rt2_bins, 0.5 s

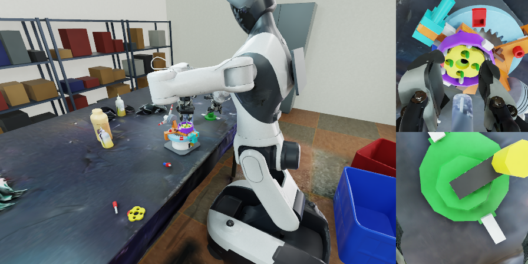R 410 -347 48, 43 -25 -87, -51 -86 0, 120. L 317 156 221, -1 1 -100, 84 55 -1, 31. Camera -279 985 684, 46 -75 -47, -85 -53 0

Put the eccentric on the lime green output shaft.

0 128 128 128 128 128 128 0 133 154 111 122 145 58 191
